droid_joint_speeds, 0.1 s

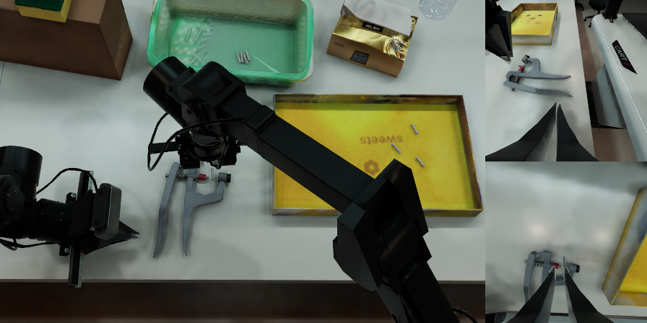R joints 46 138 123 -71 4 40, 344 43 48, 10 3 -99, 10 -99 -2, 13. L joints -1 90 38 -35 55 90, 225 157 41, 0 -82 -57, -100 1 -1, 0. Camera 3 3 850, 39 -2 -92, 0 -100 2

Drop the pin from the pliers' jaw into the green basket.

[0.00, 0.01, 0.03, -0.03, 0.00, 0.00, 0.86, 0.00, 0.00, 0.00, 0.00, 0.00, 0.00, 1.00]
